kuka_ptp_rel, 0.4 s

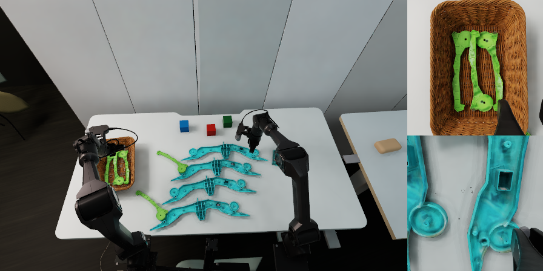R joints 7 134 -108 -1 64 -59, 470 -222 61, 3 2 -100, 94 -35 2, 9. L joints 25 94 -74 -11 53 23, 373 437 233, 37 3 -93, 9 -100 0, 31. Camera -147 49 1095, 56 -2 -83, -6 -100 -2

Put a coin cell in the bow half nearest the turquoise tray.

R: PTP_REL {A1 1.77, A2 2.75, A3 -3.99, A4 0.04, A5 1.38, A6 2.53}
R: GRIP(0.0)
L: GRIP(31.5)
